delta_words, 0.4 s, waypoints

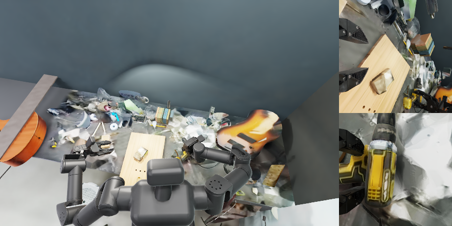R 177 1333 481, -2 100 4, 57 4 -82, 67. L -385 1194 492, 69 58 42, 53 -1 -85, 54. Camera 1354, 2 83 55, 100 -3 0

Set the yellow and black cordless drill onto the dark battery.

R left 1 down 1 near 2 ccw 1 close 67 L right 0 open 1
